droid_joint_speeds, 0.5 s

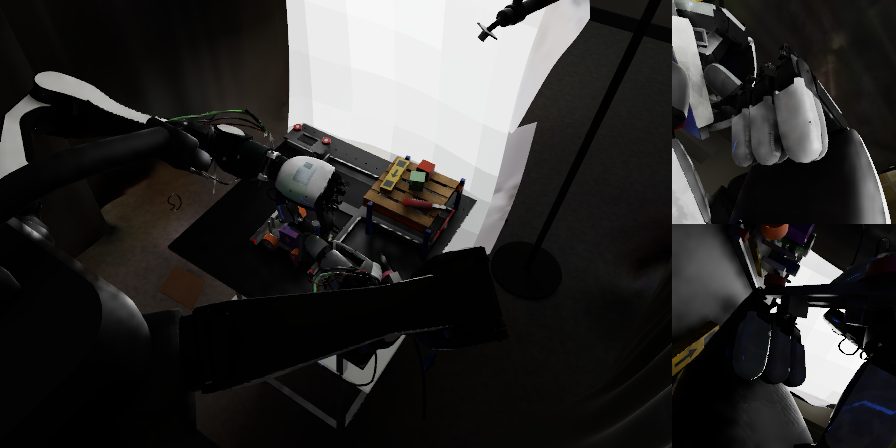R joints -65 -47 32 46 49 13, 331 -95 121, 56 76 34, -64 12 76, 73, tips 33 119 72, 36 21 79, 23 74 6, 39 72 -7, 54 70 -19. L joints 20 -71 61 70 -33 6, 345 -72 128, -53 -39 -75, 19 -92 35, 13, tips 36 -92 71, 35 -53 74, 19 -74 13, 34 -73 -1, 49 -73 -14. Camera -164 -429 899, 55 34 -77, 53 -85 0

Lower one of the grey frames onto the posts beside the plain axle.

[0.00, 0.00, 0.00, 0.00, 0.00, -0.01, 0.14, 0.000, 0.000, 0.000, 0.000, 0.000, 0.000, 0.000, 0.000, 0.000, 0.000, 0.000, 0.000, 0.000, 0.000, 0.000, 0.00, 0.00, 0.00, -0.01, 0.01, 0.00, 1.00, 0.000, 0.000, 0.000, 0.000, 0.000, 0.000, 0.000, 0.000, 0.000, 0.000, 0.000, 0.000, 0.000, 0.000, 0.000]
